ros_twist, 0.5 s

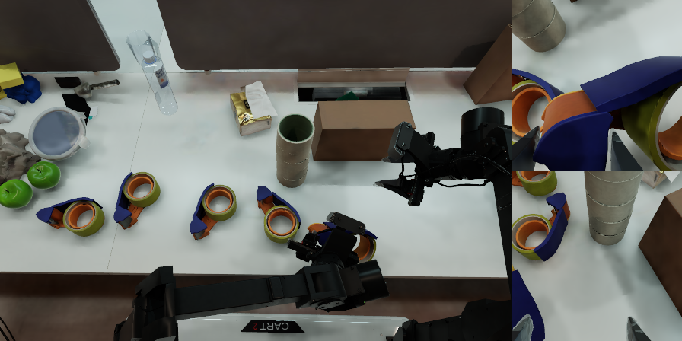R 329 -246 244, 28 64 -72, 91 -41 -1, 59. L 214 -122 145, 74 -9 -67, -33 -91 -24, 41. Camera -2 5 852, 48 3 -88, 2 -100 -3

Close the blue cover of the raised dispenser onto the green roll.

right_twist: {linear: {x: -0.001, y: 0.001, z: 0.001}, angular: {x: 0.00, y: 0.00, z: 0.00}}
right_gripper: {position: 0.060}
left_twist: {linear: {x: 0.073, y: -0.029, z: -0.088}, angular: {x: -0.64, y: 0.61, z: 0.77}}
left_gripper: {position: 0.000}
